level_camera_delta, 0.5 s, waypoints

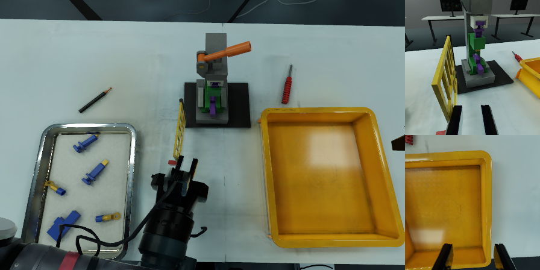R 409 408 104, 4 100 6, 100 -4 -4, 48. L -31 499 83, 22 25 94, 97 0 -23, 21. Camera 612, 1 96 29, 100 -1 0

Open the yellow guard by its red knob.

L474500504500505500501
